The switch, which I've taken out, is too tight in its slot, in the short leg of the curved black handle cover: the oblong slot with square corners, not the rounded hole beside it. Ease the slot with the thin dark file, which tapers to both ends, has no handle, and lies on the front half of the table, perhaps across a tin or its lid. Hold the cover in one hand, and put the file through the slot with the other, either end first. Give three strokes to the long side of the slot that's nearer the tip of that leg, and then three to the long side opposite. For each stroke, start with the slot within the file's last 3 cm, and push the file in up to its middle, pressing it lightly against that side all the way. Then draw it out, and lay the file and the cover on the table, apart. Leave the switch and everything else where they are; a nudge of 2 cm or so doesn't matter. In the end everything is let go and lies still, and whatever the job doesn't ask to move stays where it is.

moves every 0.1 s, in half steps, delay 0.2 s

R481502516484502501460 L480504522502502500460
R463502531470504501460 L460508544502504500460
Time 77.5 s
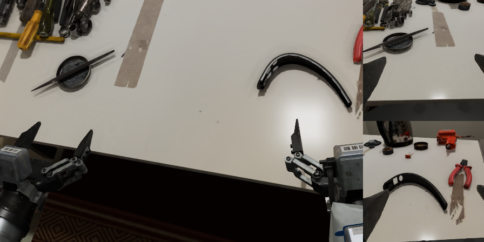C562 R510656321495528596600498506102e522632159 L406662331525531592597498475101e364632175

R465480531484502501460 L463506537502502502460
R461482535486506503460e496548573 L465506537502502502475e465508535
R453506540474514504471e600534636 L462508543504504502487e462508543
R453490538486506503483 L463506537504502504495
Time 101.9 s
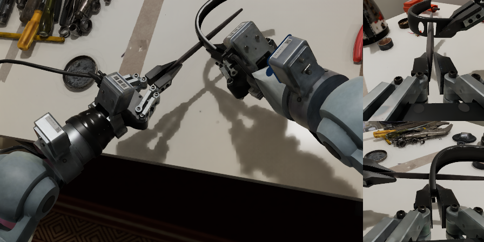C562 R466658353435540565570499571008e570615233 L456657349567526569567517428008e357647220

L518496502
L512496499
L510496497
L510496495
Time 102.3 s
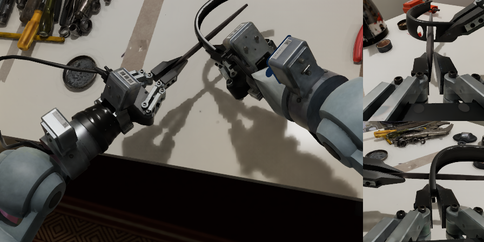C562 R466658353435540565570499571008e570615233 L458657350567526569567517428008e358648222

L510496495
L500500500500500500492
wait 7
L501498494
L501498490
L480496472
R502500504 L460494457
R511500509 L469496467
R513498511 L474498472
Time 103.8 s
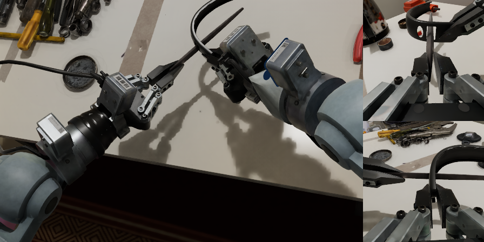C562 R464658351434540563569500572008e570615233 L455657348567526570568517429008e356647219

R513498511 L471498470
R513498511 L469500469
R511498511 L478500474
R509500507 L484500479
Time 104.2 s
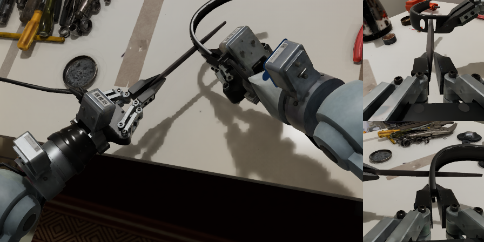C562 R464658351434540564569500572008e570615233 L448656343567526570568518429008e351643213

R504498504 L487500483
R504498504 L489498485
R502498504 L489498487
L489498489
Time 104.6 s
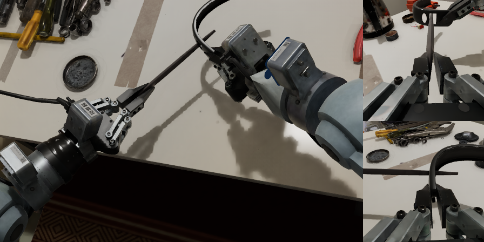C562 R465658352435540564570500571008e570615233 L444656340567526570568518429008e348641209

L489500489
L489500489
L493500493
L497500494
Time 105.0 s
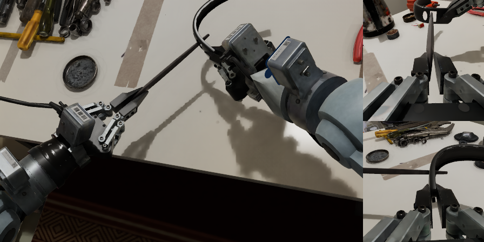C562 R465658352435540564570500571008e570615233 L442656338567526570568517428008e346639207

hold
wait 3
L512500505
L523500512
L538500521
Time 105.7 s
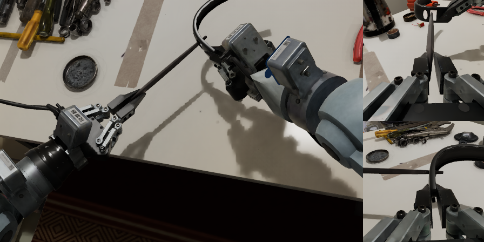C562 R466658352435540564570500571008e570615233 L441656338567526570567518428008e346639207

R491500493 L546502526
R485500487 L553500530
R485500487 L548498526
R487500489 L537496515
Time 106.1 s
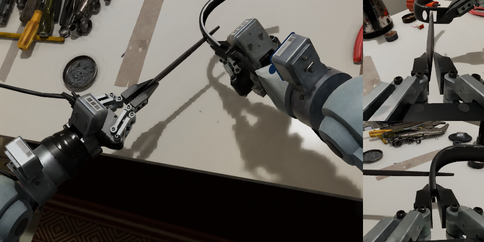C562 R468658354436540566571498570008e570615233 L447657343567526570568518429008e350643212

R487502489 L531496511
R489502491 L529496510
R491502493 L531498507
R491502493 L527498506
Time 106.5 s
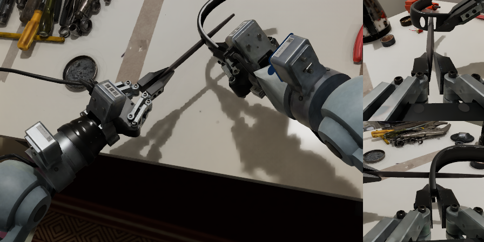C562 R467658353436540565571499571008e570615233 L453657347567526570568518429008e355646217

R493502493 L520498502
R496500496 L518496502
R496500498 L518496504
L521496506
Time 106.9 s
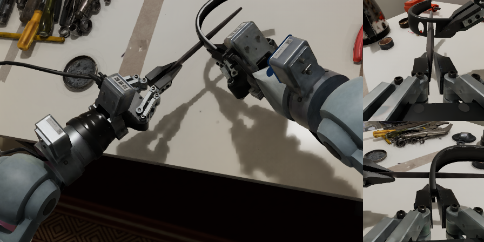C562 R466658353435540565570499571008e570615233 L456657349567526570568518429008e357647220

L520496504
L516496501
L512498495
L510498495
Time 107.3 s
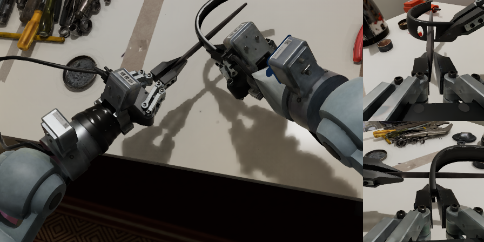C562 R466658353435540565570499571008e570615233 L458657350567526570568518429008e358648222

L510498495
L500500500500500500492
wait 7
L501500494
L501500490
L480500472
L460500457
R511500507 L469502465
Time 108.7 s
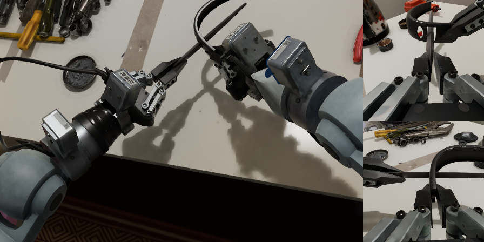C562 R465658352434540564570500572008e570615233 L457657350566526570568518429008e358648221

R511500507 L475502468
R511500507 L473500468
R506500503 L471500468
R504500502 L480500474
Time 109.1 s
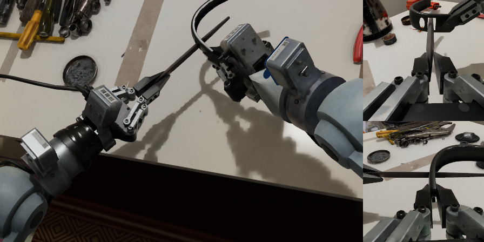C562 R465658352434540564570500572008e570615233 L450657344566526571568518429008e353644214

L484500477
L486500481
L489500485
L491500487
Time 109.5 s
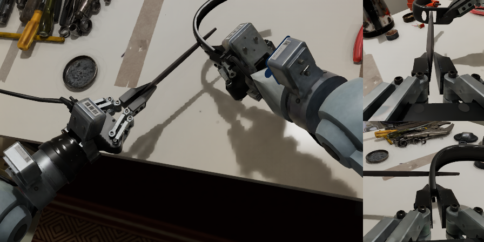C562 R466658352435540564570499571008e570615233 L445657340566526570568518429008e349641209

L491500487
L489500487
L489500489
L495500492
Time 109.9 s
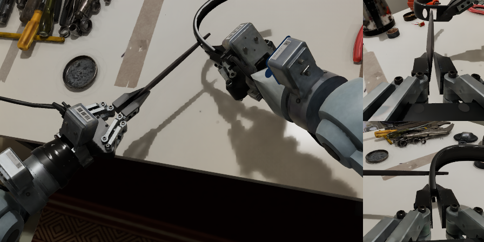C562 R466658352435540564570499571008e570615233 L442657338566526570568518429008e347640207

L499500494
L502500496
hold
hold
